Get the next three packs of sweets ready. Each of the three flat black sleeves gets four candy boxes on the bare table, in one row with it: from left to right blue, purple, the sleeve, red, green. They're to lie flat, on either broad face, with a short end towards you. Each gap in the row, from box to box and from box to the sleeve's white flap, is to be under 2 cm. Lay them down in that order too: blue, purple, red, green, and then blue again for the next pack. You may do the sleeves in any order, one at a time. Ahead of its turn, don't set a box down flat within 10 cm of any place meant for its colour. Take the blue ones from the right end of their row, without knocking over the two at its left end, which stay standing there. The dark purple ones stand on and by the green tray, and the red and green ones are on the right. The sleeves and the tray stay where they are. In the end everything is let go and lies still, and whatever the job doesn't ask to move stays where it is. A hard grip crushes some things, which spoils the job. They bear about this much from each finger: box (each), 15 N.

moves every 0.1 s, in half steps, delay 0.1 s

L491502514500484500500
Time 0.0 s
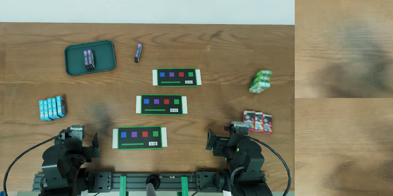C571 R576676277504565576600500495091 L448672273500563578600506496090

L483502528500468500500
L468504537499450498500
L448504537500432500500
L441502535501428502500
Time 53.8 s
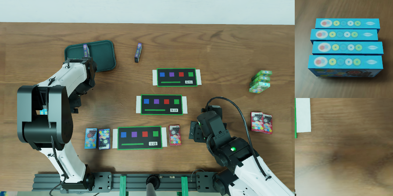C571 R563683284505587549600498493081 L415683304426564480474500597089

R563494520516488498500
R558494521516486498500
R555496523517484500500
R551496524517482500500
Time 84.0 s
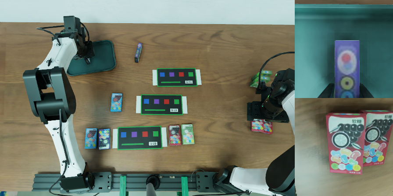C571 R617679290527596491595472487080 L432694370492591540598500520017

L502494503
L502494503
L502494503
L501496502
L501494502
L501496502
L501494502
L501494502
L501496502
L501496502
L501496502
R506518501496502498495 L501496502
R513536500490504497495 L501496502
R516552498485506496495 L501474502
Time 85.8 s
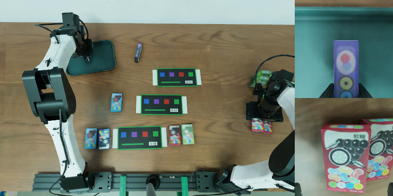C571 R620687291528595485594470487070 L432691370492592538598500520016

R514532492488506494495 L501438504
R513528490489504496495 L505442496
R511528492489504496495 L508446491506500498500
R512528493489504496495 L510448487
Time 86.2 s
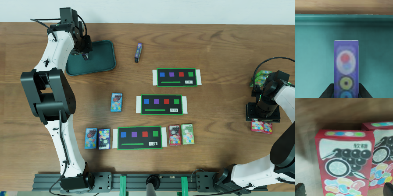C571 R621691291529594481594468487062 L432686370492592539598500520016

R511528492491504494500 L511454484502502496500
R511524494491504494500 L513464480
R510524493491504494500 L514472479498502494500
R510526493489504496500 L514468482501502494500
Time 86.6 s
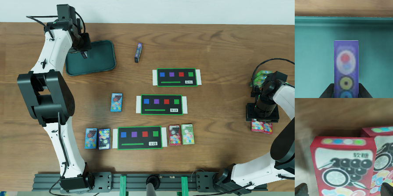C571 R622693291530593479593467487059 L433681370492591540598499520016

R508522494492504496500 L512468483
R508516494494504495500 L511472484
R508512497495504496500 L510484483
R506512495495502496500 L508492481
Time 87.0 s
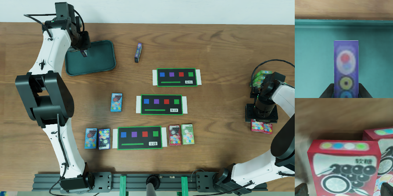C571 R623695291531593478593466487059 L433678370493591542598498520016

R506512495495502496500 L508494481
R506512495495502496500 L508494481
R504510495496502498500 L506492488
R503506498 L504492492
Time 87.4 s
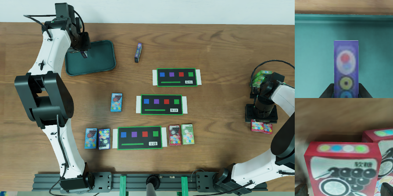C571 R623696290531592476593465487059 L434678368494591541598497520016

L502496496
hold
hold
hold
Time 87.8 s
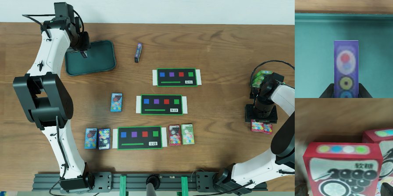C571 R623696290531592476593465487059 L434677368495591541598497520016

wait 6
L519504478501502492500
L537506457502504483500
L552500446505506476500
L560488447508506474500
L564486449508506471500
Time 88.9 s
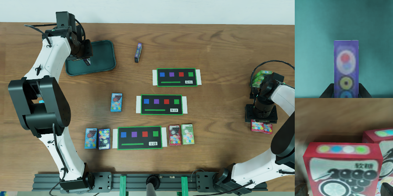C571 R623696290531592476593465487059 L439680359502592539598490518016

L564492449507508470500
L563498447507508470500
L563500445506508471500
L565498443504508469500
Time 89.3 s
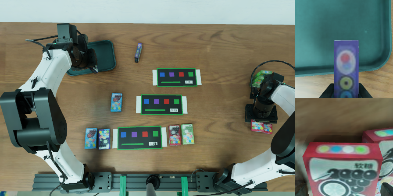C571 R623696290532592476593465487059 L448679348516590542596476515016

L565496446504508469500
R502502499497500500495 L563496447506506468500
R502502499497500500495 L565498446506506468500
R500502500497500500495 L565498443504508469500
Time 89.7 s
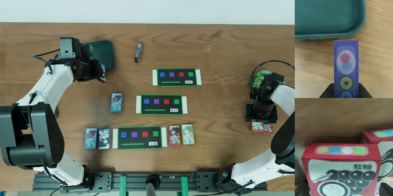C571 R623696290532592476593464487055 L457680338530585543592462512016

R500502500498500501495 L565500443503508468500
R500500500500500500495 L565498443503508468500
R498500501500500500495 L564500442503508468500
R498500501500500500495 L565500443503508468500
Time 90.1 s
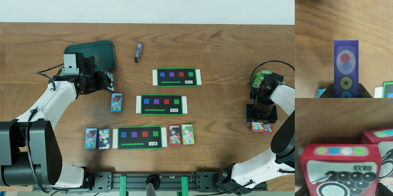C571 R623697290532591475592464487048 L466680327543579543586449508016

L564502442502508469500
L562506446501506472500
L560510447500506473500
L555520453499506476500
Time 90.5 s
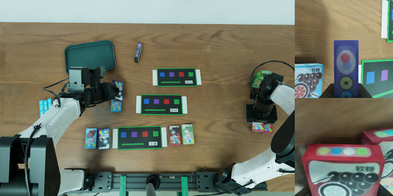C571 R623697290532591475592464487046 L476681317555571544578438503016

L551528459498504477500
R498476501 L540534473495502484500
R498458501 L530536483494502489500
R500446507 L521534494495500494500
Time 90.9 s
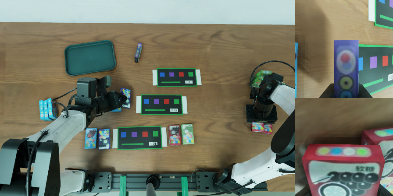C571 R623696289531591474593464487046 L483684311562565544572431500016

R506446518508500497500 L515536494492500496500
R500448523512498496500 L512536493490500497500
R491450524513498498500 L509534498493500498500
R487452522512498499500 L507534500494500499500
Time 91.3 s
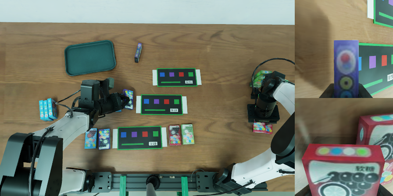C571 R623693288530591471593465488046 L485687311564563544570429500016

R485456526513498500500 L508534497493502500500
R485460526513498500500 L508532497494502502500
R484460525513498500500 L506530498
R482460526513496500500 L504530499
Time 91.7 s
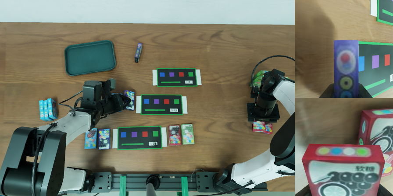C571 R621691289529591470593466488046 L486689311564563543570429500016

R482460526516496501500 L502532499
R488464524516498501500 L502530499
R490466520513498500500 L500526500
R493470518513498500500 L500522500
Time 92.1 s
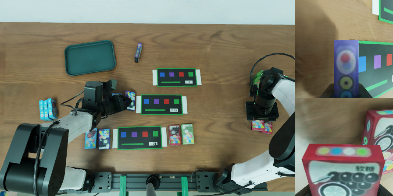C571 R619689290529591471593466488046 L487691311564563543570428500016

R494470519513498500500 L498520501
R494470519513498500500 L498520501
R494470519513498500500 L498520501
R495476516510498500500 L498516501
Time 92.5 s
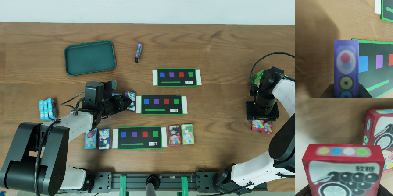C571 R619688290529592473593467488046 L487692310564564542570429501016

R496486511 L501508502
R497496502
hold
hold
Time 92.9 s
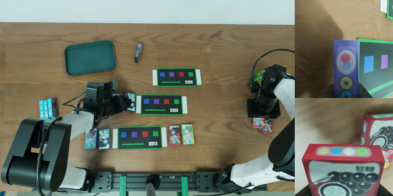C571 R618686292529593476594467487046 L487693310564565542571429502016

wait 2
L504498502
L508498504
L506498505
L504498505
L502496506
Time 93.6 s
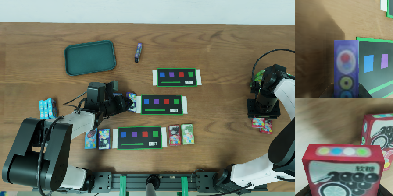C571 R618686292529593476594467487046 L488694310564565541571429502016

L502494506
L500494507
L500494507
L499494506
L499494506
L500494507
L500494507
L501496504
hold
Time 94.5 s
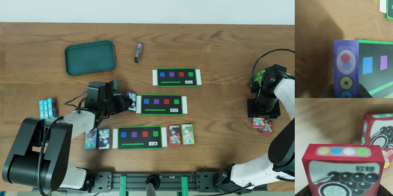C571 R618686292529593476594467487046 L488693311564565542571429502016

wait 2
R472502509501498504500 L500504500
R445504517502496509500 L498508501
R422506526502496513500 L499508498500500500516
R416506528504498515500 L499508496499500498516
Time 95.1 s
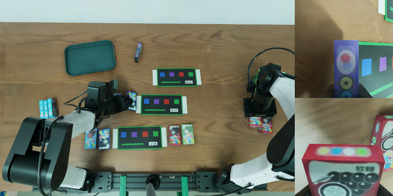C571 R613686294528593476595469491046 L488693311564564542571429501019

R414508529505502516500 L488492497499500498508
R412512526503502518500 L475482494
R412516523502504516500 L468462494
R411518522500504517500 L471434504509504498500
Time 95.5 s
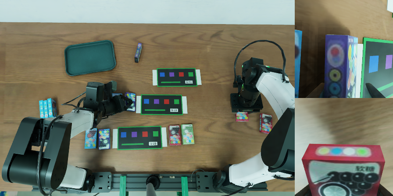C571 R600685299523595480597475495046 L485694310563567540571430506031

R411522522499504518500 L482412509513504498500
R410526520494504519500 L489404508512504499500
R410528517493502520500 L474420505508490507540
R410528517494502519500 L454436505506476515540
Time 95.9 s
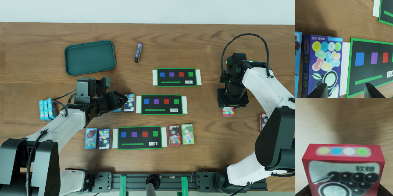C571 R586685304517597483598482497046 L482683310562567541571430507042

R410526517494502519500 L437462503501462522537
R410526517493502518500 L429480506496454525520
R410528517492502519500 L426492505495450526509
R411530515492502519500 L422498503493448528500
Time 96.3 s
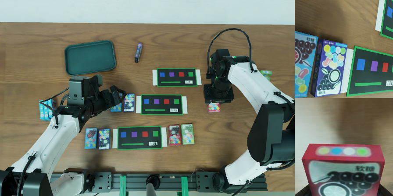C571 R572685308510598485600490501046 L475677310548573549576437519089

R421540512492504516500 L423498501494448529500
R430550507491504514500 L424500499493448530500
R454566502491506512500 L424500499493446530500
R474576499493506508500 L427498500494446529500
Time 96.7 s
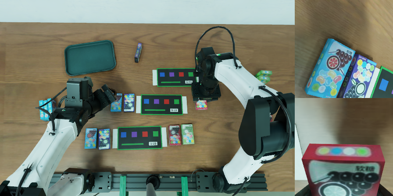C571 R561688311504599485600497503046 L464678309525581554576450540089

R488560491491506504500 L428494501497446530500
R495550474486504501500 L428490501497448530500
R496540471486504501500 L429490499496448531500
R497538472486502501500 L429492499496446531500
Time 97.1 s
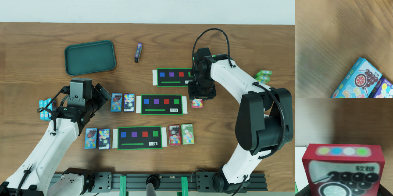C571 R559692314502599487600499502046 L455679309500585553570462560089

R497538472486502501500 L429498496494446532500
R498538474486502501500 L428502494494446532500
R499532478488502501500 L427500493494446532500
R498518487494502502500 L427496493494446532500
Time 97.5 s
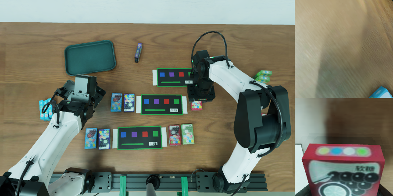C571 R559695312502598483600499501046 L446679309476586546558475578089

R499506496 L427494493495446534500
L430494493497448532500
L428494491498448534500
L427492490497448535500
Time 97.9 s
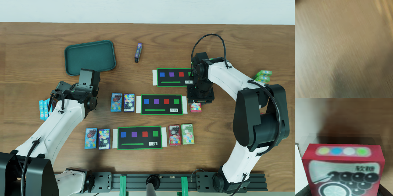C571 R558697311501598481600499500046 L437680308454583532540487591089

L424492489497448535500
L422490489498446534500
L419490489498448534500
L423490491499450536500
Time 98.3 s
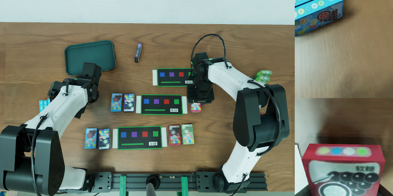C571 R558697311501598481600499500046 L427680307437577514517496598089

L441490492500464527500
L448492491500468527500
L452492489499470526500
L450498490498470524500
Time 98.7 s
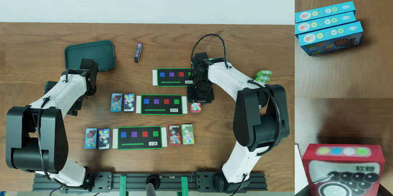C571 R558697311501598481600499500046 L420680306428569499498499600089

L460498490498476521500
L467498490499480518500
L473500490498482517500
L472504489496482518500
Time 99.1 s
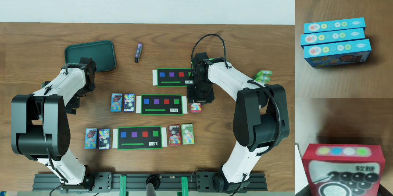C571 R558697311501598481600499500046 L415681306424564490486500599089

L473506490496482518500
L474506489496484518500
L476506491498484517500
L480500490498490514500
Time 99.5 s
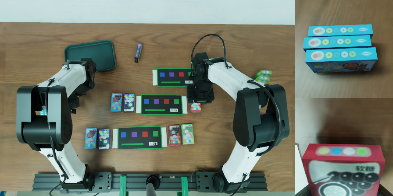C571 R558697311501598481600499500046 L413683305422560482478501598089

L483498490498494511500
L486494491496498508500
L486494491495498506500
L487494492495500506500
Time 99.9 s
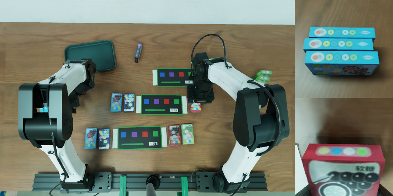C571 R558697311501598481600499500046 L412684305422559480475499597089

L488494491495500506500
L491496492495500506500
L494498495495500504500
L496502495
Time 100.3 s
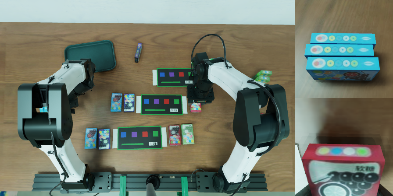C571 R558697311501598481600499500046 L411683304420557479474500597089

hold
hold
hold
R498506501
R498514501
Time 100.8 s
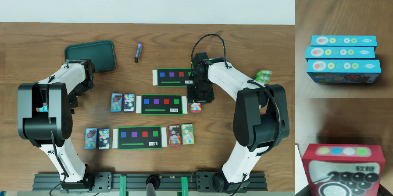C571 R558697311501598481600499500046 L410683304420556479474500597089

R499514498500500500514
R501510494497500500514
R500504497497500500508
hold
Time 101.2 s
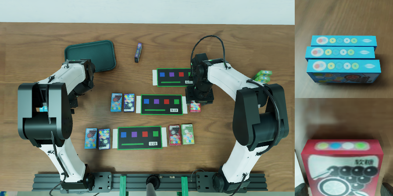C571 R558698311501598482600500500059 L410683304420556479474500597089

hold
hold
R499488506
R498476511
R498458514
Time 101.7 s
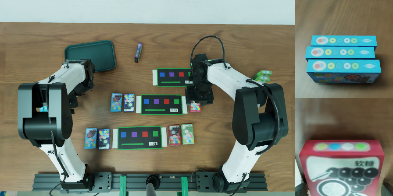C571 R558699310501598480600499500060 L410683304420556479474500597089

R496444521
R504430519511500502500
R516420521518500501500
R540424520533502500522
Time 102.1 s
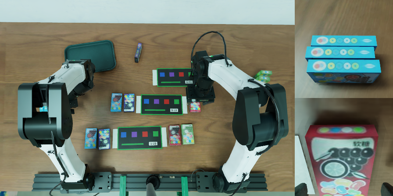C571 R558694310501597477600499500060 L410683304420556479474500597089

R564434525544502499522
R584454512548502497510
R591470501544500492500
R592476496542500493500
